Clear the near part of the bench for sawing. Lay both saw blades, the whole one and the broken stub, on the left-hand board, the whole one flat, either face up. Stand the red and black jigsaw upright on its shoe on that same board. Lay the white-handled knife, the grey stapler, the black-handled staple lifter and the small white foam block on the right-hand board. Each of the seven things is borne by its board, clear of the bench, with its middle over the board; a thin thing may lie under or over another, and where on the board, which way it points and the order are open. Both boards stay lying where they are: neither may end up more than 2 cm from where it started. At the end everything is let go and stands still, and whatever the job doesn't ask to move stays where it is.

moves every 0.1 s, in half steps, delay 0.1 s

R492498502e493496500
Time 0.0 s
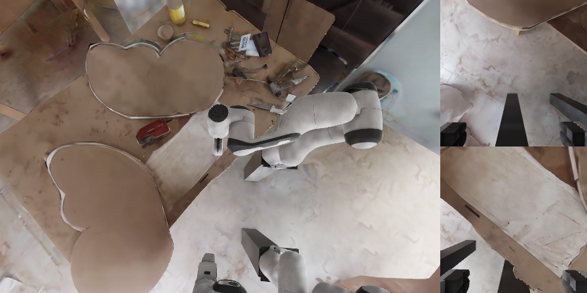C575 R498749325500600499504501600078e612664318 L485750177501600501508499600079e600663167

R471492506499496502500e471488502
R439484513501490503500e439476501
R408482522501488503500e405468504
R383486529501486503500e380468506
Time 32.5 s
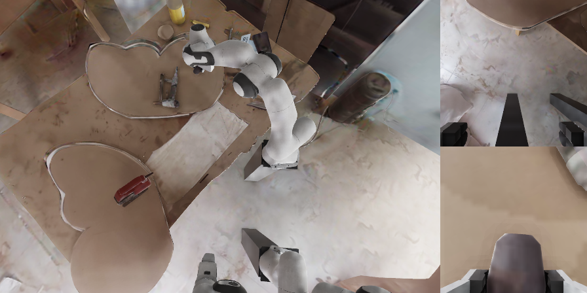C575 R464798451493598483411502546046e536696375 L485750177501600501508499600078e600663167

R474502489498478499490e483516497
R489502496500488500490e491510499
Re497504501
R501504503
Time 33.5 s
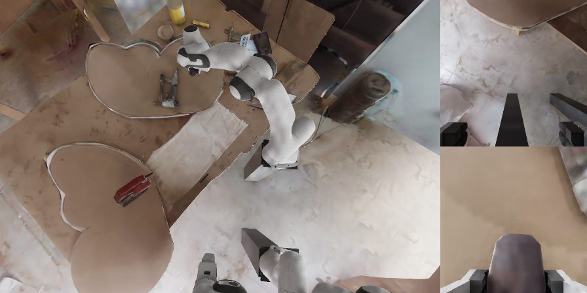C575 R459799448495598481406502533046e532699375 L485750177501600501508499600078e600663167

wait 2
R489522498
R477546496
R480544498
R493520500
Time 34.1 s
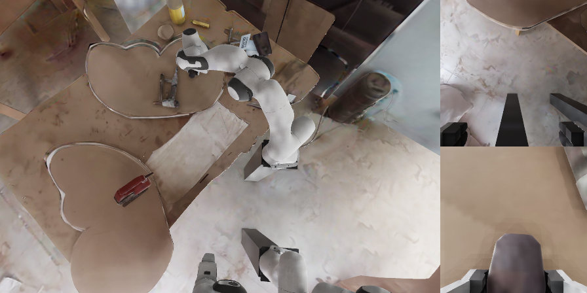C575 R457805448496598481406502533046e531702375 L485750177501600501508499600078e600663167

R502494504
R503498499
R500504496498500499524
R501504498500500500524
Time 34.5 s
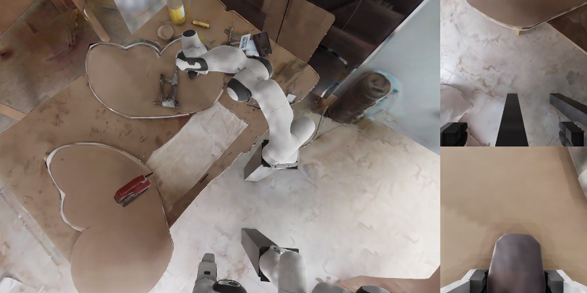C575 R456806448496598481406502533046e530704376 L485750177501600501508499600078e600663167

R500498500500500500523
R500498500500500500505
R501488498
R501476498
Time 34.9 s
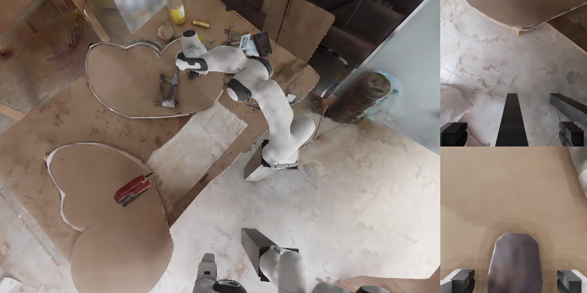C575 R456806448496598481406502533069e530704376 L485750177501600501508499600078e600663167

R516442493498500499510
R530418488498500499510
R527442490500500500506
R510486494
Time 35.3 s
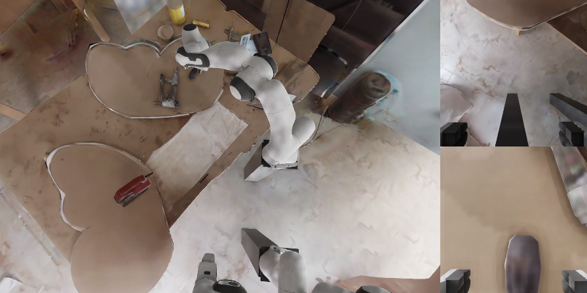C575 R459793447496598481406502533077e533697373 L485750177501600501508499600078e600663167

R499520497
R497510501
R499494502
hold
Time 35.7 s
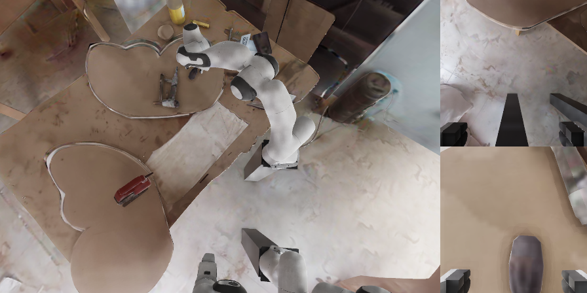C575 R460793447495598481406502533077e534695373 L485750177501600501508499600078e600663167

R501506498
hold
hold
hold
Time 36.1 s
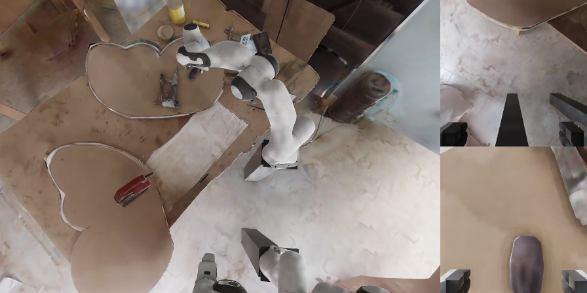C575 R460794447496598481406502533077e534695373 L485750177501600501508499600078e600663167

hold
R508500502500502500500e503498502
R526504511501508498500e512492503
R555508521501514498500e523484504
R582512527502520497500e534474506
R606514530504526498500e544466505
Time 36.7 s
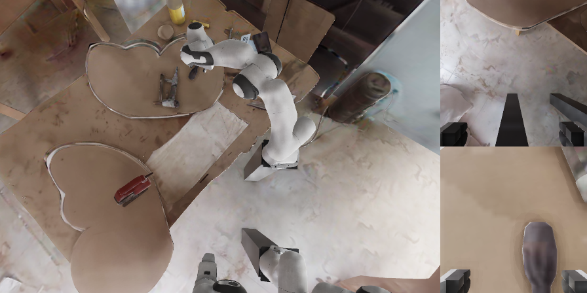C575 R468795450496598482409503540077e537693374 L485750177501600501508499600078e600663167

R625516527505532496500e550460502
R646518521506536494500e558456497
R661520511506538494500e564454494
R670520498506542494500e567452489
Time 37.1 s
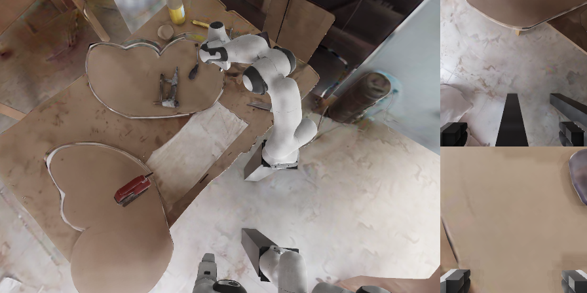C575 R496798456495599486422505563077e548685374 L485750177501600501508499600078e600663167

R678522482506544494500e569452481
R679520464506544494500e569452473
R677518444506544494500e567452465
R671516427506544494500e564454459
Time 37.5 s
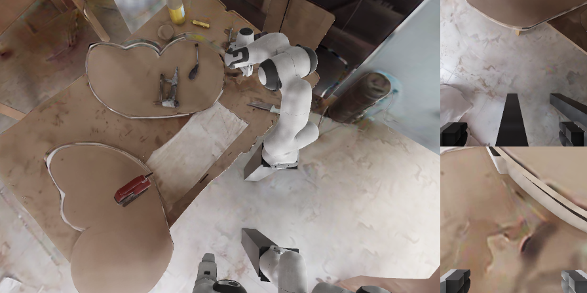C575 R534803451496600491448506585077e563676370 L485750177501600501508499600078e600663167

R658516412506544494500e560458454
R643516399506544494500e555462451
R627512391505542496500e548466447
R609510386505540496500e540470444
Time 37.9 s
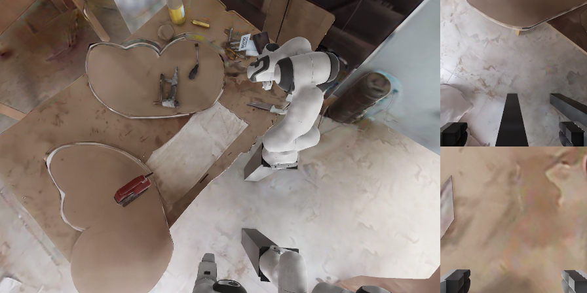C575 R568807432498600495480504598077e575668361 L485750177501600501508499600078e600663167

R590508386504536498500e531474447
R571506391504532498500e525478450
R555504403504530498500e517482455
R541502415504526498500e512486460
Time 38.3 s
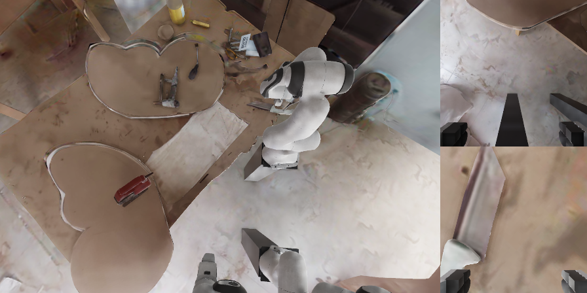C575 R586808409499600498507502600077e582663351 L485750177501600501508499600078e600663167

R530504429503520499500e508490467
R521502449502514501500e506492478
R512500472502508501500e504496486
R502498492e500498493
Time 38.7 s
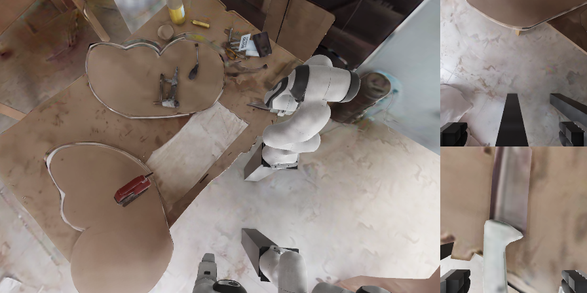C575 R592809395499600499520501598077e584661345 L485750177501600501508499600078e600663167

hold
hold
hold
hold
R480506498498504487500
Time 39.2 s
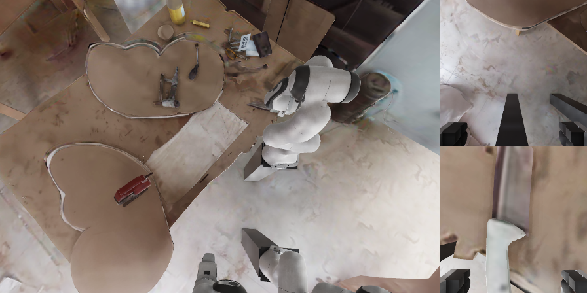C575 R592809395499600500521500598077e584660344 L485750177501600501508499600078e600663167

R464512495498508476500
R455528490498508471500
R458542489498508471500
R473550491500506477500e487530578
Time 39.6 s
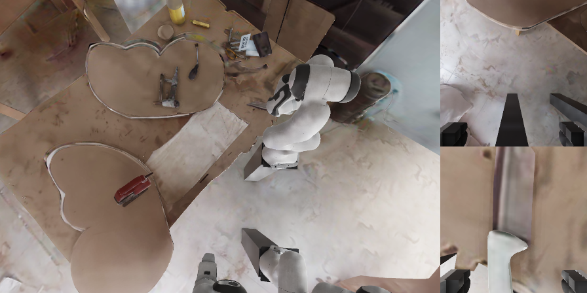C575 R587810395507600498523500597077e584661347 L485750177501600501508499600078e600663167

R486552492500504484500e486534582
R499546495502502492500e488532572
R502532501
R501514503
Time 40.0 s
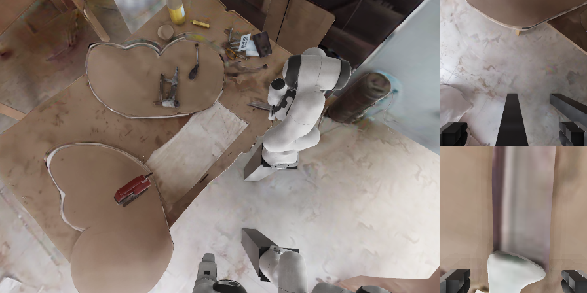C575 R584819394515599498525498597077e581667359 L485750177501600501508499600078e600663167

R500508500
R499506497500500500460
R502504501500500500460
R500500500500502500460
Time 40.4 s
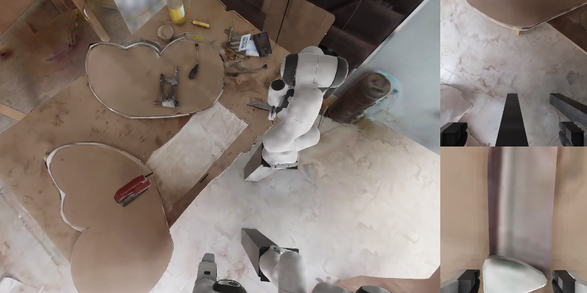C575 R584820394515599499525497597057e580668362 L485750177501600501508499600078e600663167

R498502499500502500460
R498502499500500500460
R499502497500500500460
R503490499
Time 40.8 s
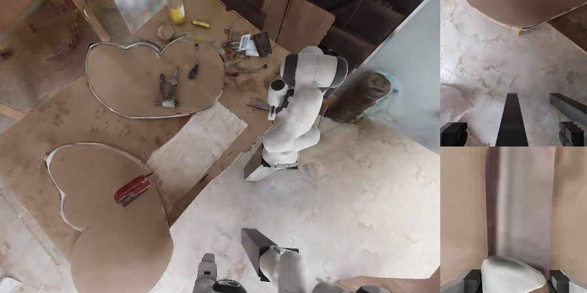C575 R584820394515599499526497597053e581668362 L485750177501600501508499600078e600663167

R502480501
R497440501
R494410499
R479398499
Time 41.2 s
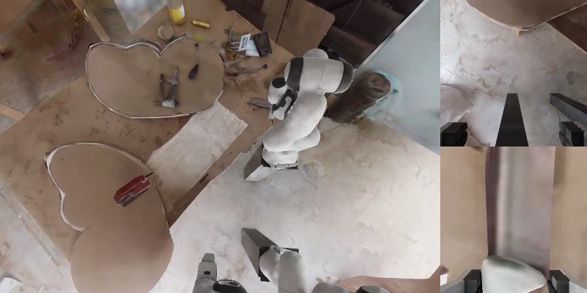C575 R584813395515599499526497596053e582664352 L485750177501600501508499600078e600663167

R466410503
R474456505
R493488500
R505508499
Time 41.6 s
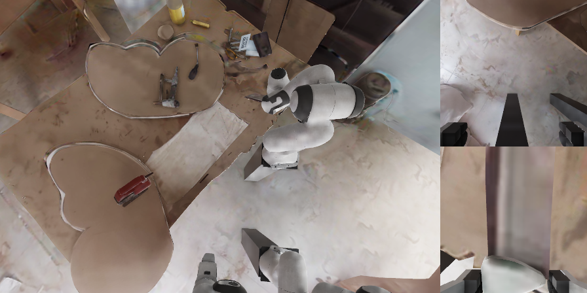C575 R579798395515599499526497597053e582657327 L485750177501600501508499600078e600663167

hold
hold
hold
hold
